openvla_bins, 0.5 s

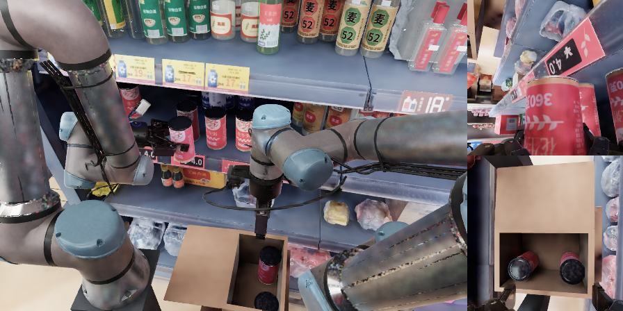R 73 176 790, -1 83 56, 17 -55 82, 87. L -144 -46 914, 91 9 40, -25 -65 72, 66. Camera 373, 0 -74 -67

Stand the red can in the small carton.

124 105 123 132 129 127 254 146 139 117 127 136 135 74
